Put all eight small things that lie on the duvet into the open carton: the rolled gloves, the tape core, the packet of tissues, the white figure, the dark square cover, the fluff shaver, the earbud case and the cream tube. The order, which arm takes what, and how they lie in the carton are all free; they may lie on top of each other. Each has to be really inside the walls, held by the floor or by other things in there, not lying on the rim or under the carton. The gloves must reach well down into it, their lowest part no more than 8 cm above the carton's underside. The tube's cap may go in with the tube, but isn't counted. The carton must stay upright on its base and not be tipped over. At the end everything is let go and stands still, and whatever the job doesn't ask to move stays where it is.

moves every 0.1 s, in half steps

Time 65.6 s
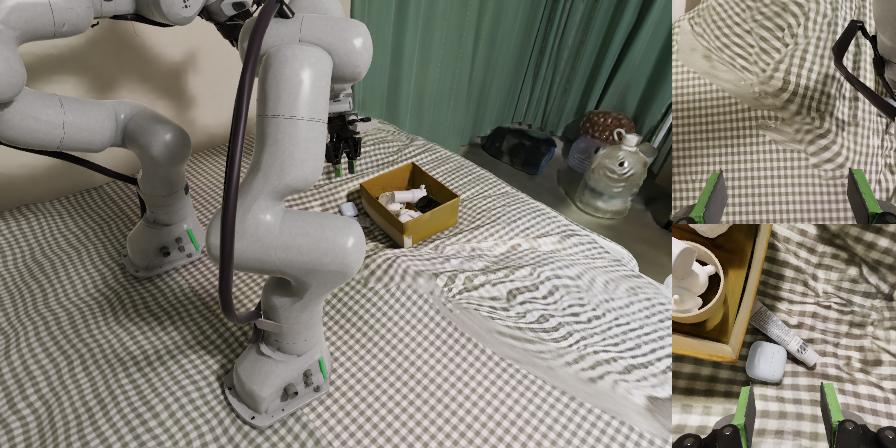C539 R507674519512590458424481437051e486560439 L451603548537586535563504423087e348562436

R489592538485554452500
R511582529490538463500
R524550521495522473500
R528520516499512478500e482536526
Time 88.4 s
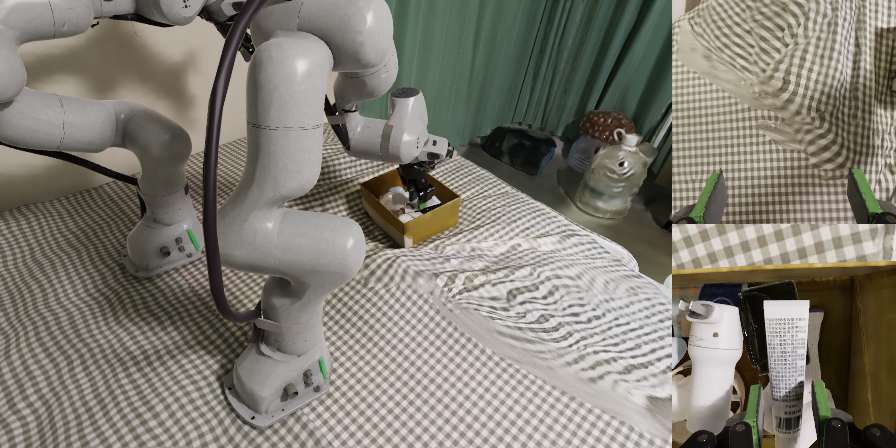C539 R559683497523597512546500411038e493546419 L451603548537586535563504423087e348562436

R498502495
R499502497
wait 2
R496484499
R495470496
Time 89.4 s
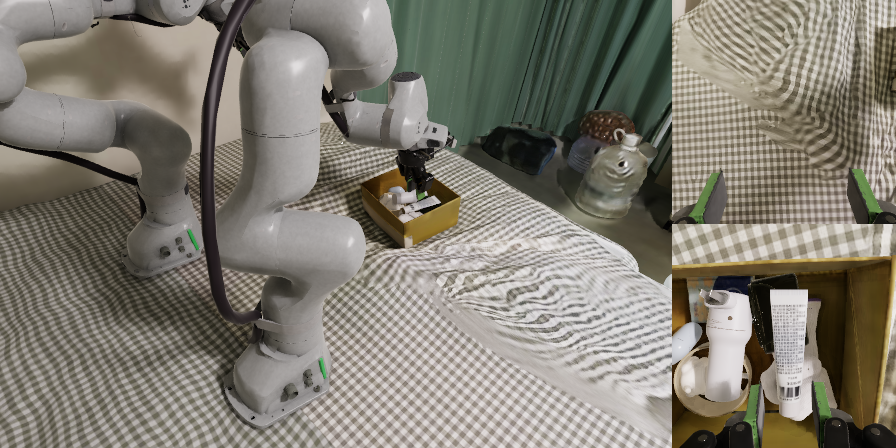C539 R556671497520598510546500411038e491542411 L451603548537586535563504423087e348562436

R489364526490500516500
R496374535491500514500
R497410537494498511500
R496440537495498509500
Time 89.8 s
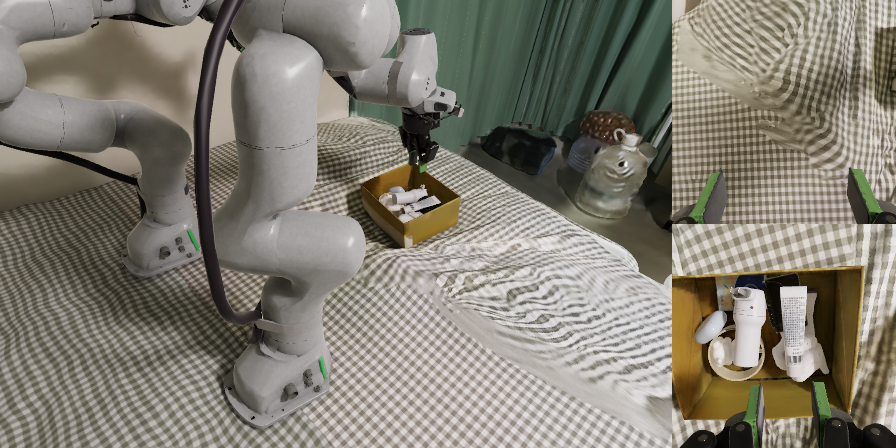C539 R556652499514599507545500411038e490539402 L451603548537586535563504423087e348562436

R496474530495498507500
R493492525496498505500
R495502521
R495506520
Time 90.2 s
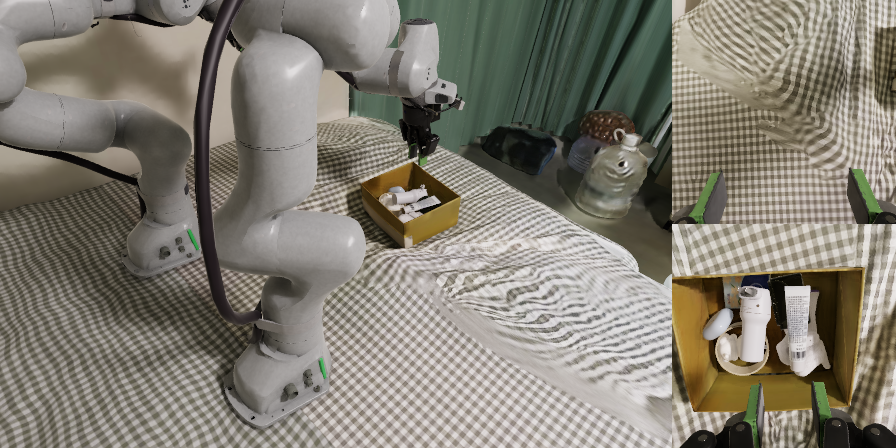C539 R555649500513599506545500411038e490539402 L451603548537586535563504423087e348562436

R498506518
R498506518
R500506517
R503508516
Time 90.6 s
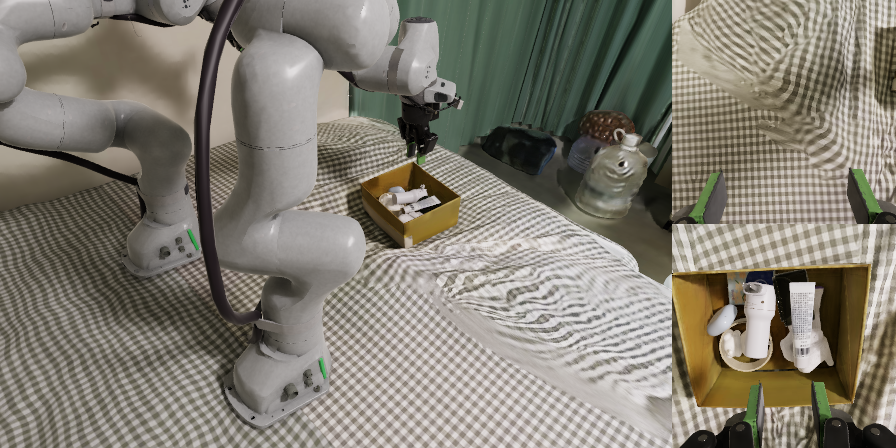C539 R554649501512599506546500411038e490539403 L451603548537586535563504423087e348562436

R506510513
R506508506
R506504502
hold
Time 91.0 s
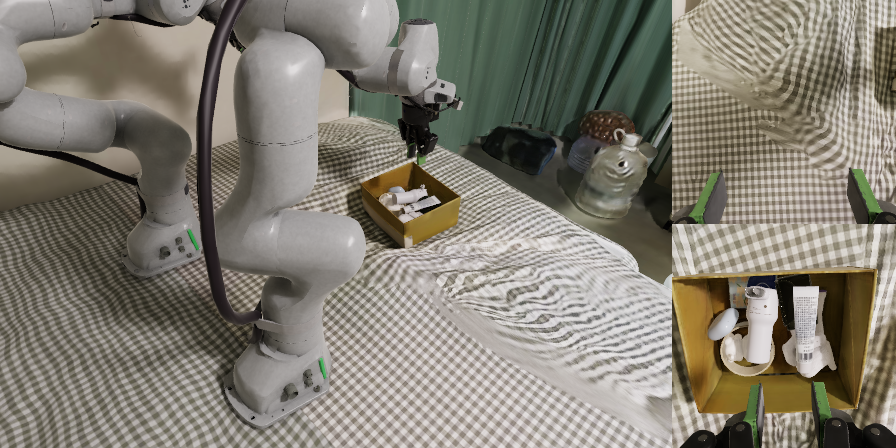C539 R555650503512599505546499411038e490540406 L451603548537586535563504423087e348562436

R501496496
R499496496
R499496496
R499496496
R499496496
R499496496
R499496496
R499496496
R498496495
R497496497
R497496497
R497498497
R497498497
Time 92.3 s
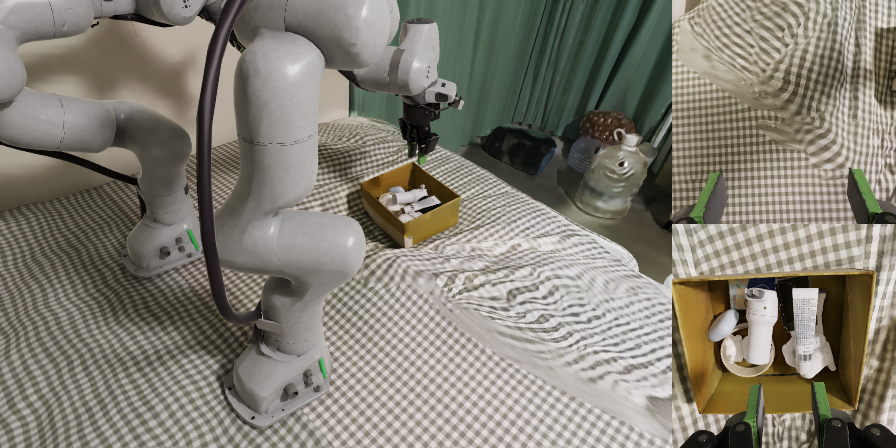C539 R556650503512599505546499411038e490540405 L451603548537586535563504423087e348562436

R497500497
R497502497
R497502497
R497502497
hold
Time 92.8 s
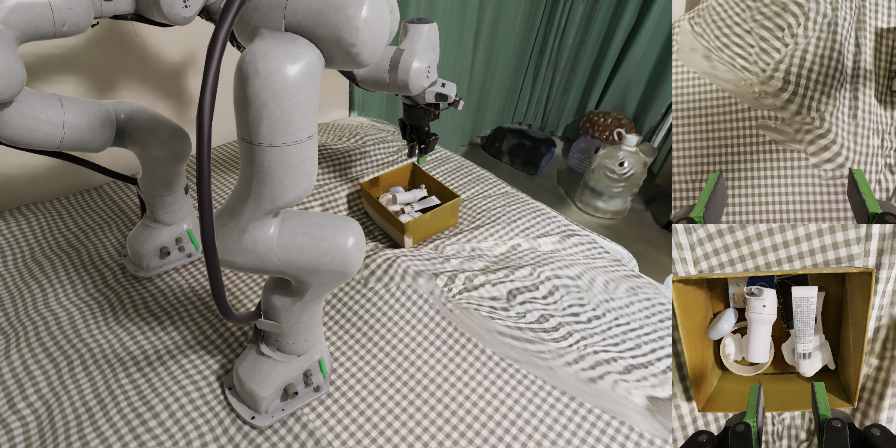C539 R555650503512599505546499411038e490540405 L451603548537586535563504423087e348562436

hold
hold
hold
hold
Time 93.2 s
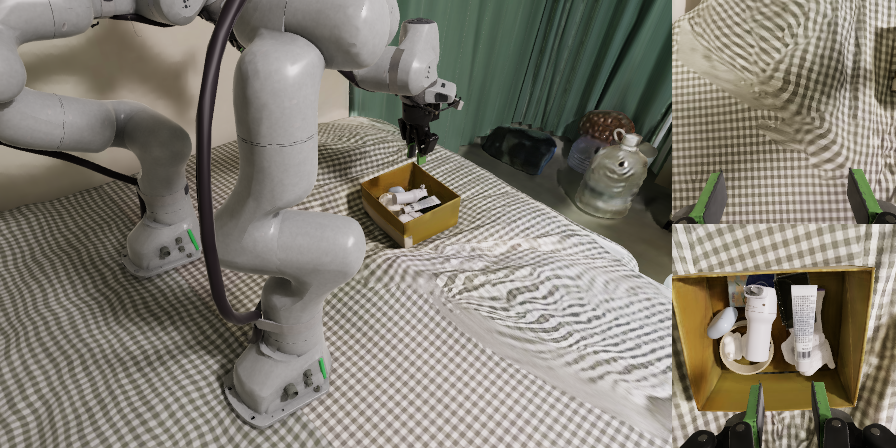C539 R555650502511599505546499411038e490540405 L451603548537586535563504423087e348562436

hold
hold
hold
hold
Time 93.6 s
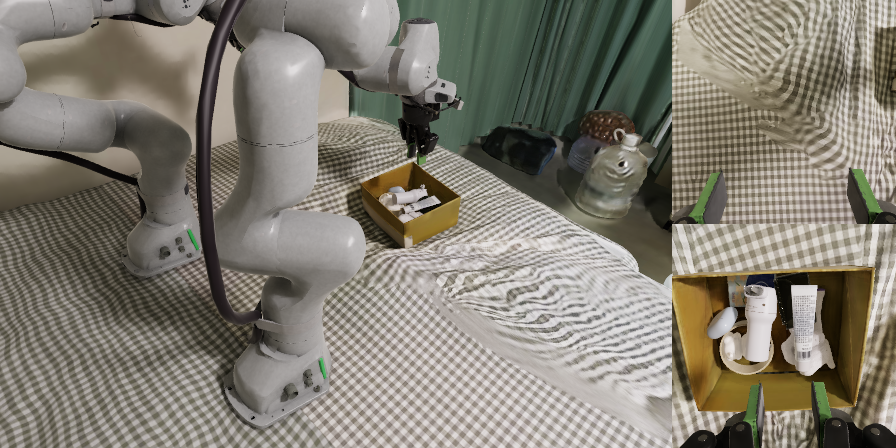C539 R555650502511599505546499411038e490540405 L451603548537586535563504423087e348562436

hold
hold
hold
hold
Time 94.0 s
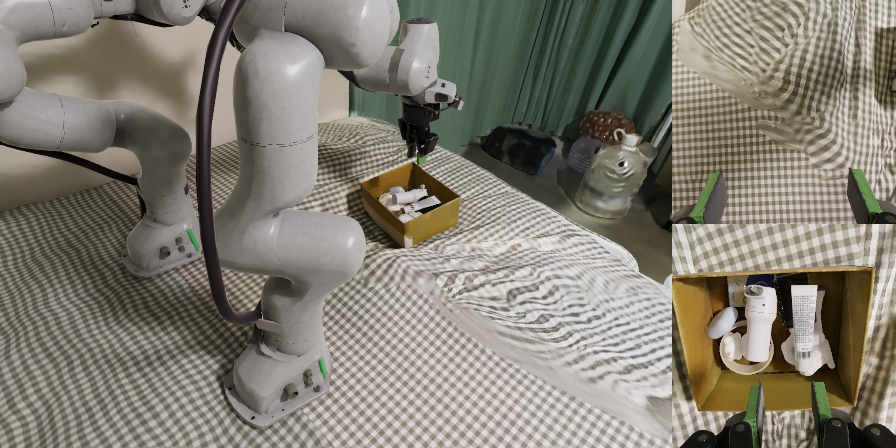C539 R555650502511599505546499411038e490540405 L451603548537586535563504423087e348562436

done
